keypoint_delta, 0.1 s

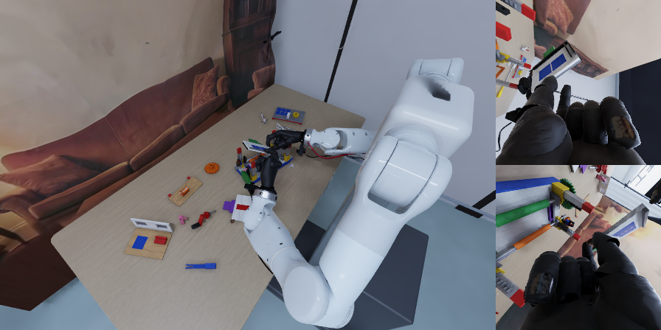R 93 664 691, -84 -3 -55, 53 -29 -80, 12, tips 13 -137 185, 8 -159 187, -6 -136 119, 4 -135 105, 26 -135 103. L 64 605 592, -8 39 92, 36 -85 39, 22, tips 18 137 190, 20 169 187, -2 143 106, 14 142 90, 39 133 86. Camera 843, 0 75 67, 100 0 0

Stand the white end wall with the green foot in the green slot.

R500500500506496490493503510t500500500 L500504507501496502498503498t501500500i500499499l500500500
